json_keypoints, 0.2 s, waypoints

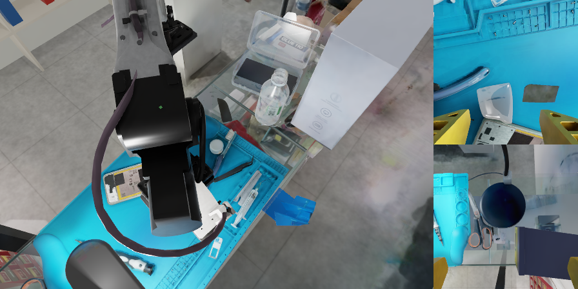R 276 -355 313, 50 0 -86, -1 -100 0, 94. L 359 35 70, 6 -3 -100, -12 -99 3, 55. Camera 493 -36 560, -29 35 -89, 76 65 1
{"right": {"points": [215.2, -354.6, 417.2, 276.1, -297.9, 313.5, 275.1, -411.8, 313.3]}, "left": {"points": [351.3, 38.5, 189.9, 354.4, -2.9, 71.1, 363.3, 72.0, 69.2]}}

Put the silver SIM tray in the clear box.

{"right": {"points": [215.3, -354.5, 417.3, 276.2, -297.8, 313.8, 275.2, -411.8, 313.5]}, "left": {"points": [385.2, 32.4, 203.7, 404.3, -8.3, 86.0, 405.5, 68.1, 84.6]}}
